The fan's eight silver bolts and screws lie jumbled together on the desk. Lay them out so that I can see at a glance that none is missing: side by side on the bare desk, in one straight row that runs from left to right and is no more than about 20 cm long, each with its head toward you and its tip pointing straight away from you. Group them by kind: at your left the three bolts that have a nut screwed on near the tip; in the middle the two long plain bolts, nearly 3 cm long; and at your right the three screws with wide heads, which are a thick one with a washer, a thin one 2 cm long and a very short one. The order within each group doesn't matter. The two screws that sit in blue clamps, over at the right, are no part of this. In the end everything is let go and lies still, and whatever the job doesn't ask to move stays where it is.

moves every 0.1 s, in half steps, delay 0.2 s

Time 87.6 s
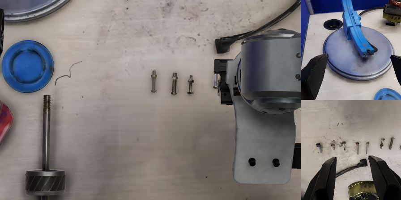C586 R521655262500600497400500506039e557582250 L446651286525532591597498474082e455643204

hold
hold
hold
hold
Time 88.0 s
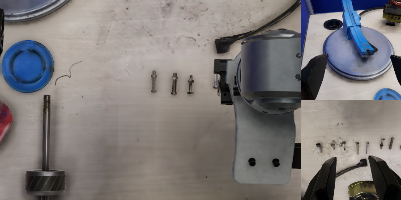C586 R521655262500600497400500506039e557582250 L446651286525532591597498474082e455643204

hold
hold
hold
hold
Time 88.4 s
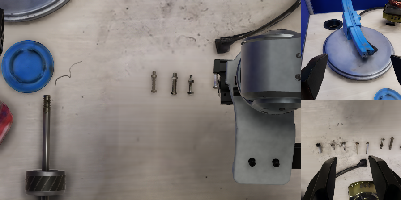C586 R521655262500600497400500505039e557582250 L446651286525532591597498474082e455643204

done
